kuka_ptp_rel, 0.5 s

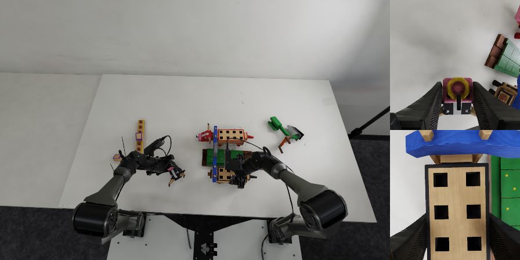R joints 27 86 -42 27 43 -79, 206 -111 66, 1 34 -94, 100 -3 0, 63. L joints -5 77 -32 -48 43 4, 230 167 83, 22 -50 -84, 35 -76 55, 35. Camera -81 34 996, 48 3 -88, 4 -100 -1

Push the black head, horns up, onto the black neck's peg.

R: GRIP(22.3)
L: PTP_REL {A1 1.20, A2 5.57, A3 0.88, A4 -8.45, A5 5.51, A6 -7.62}
L: GRIP(0.0)
